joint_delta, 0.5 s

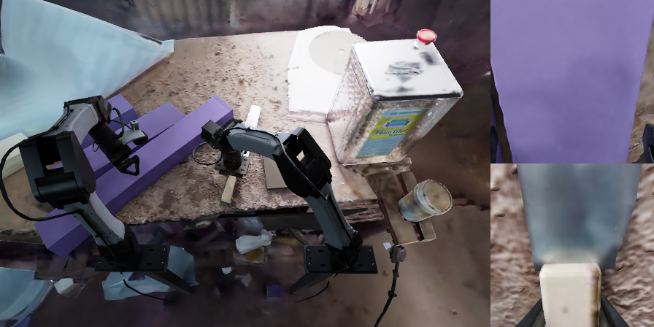R joints 50 129 99 -61 0 63, 275 13 16, -1 -1 -100, -24 -97 1, 32. L joints 14 101 73 -69 7 59, 282 357 84, -9 -15 -99, -70 -70 17, 98. Camera -170 -34 885, 49 1 -87, 1 -100 -1

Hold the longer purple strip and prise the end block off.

R489412440478501507468 L491487456524510491500
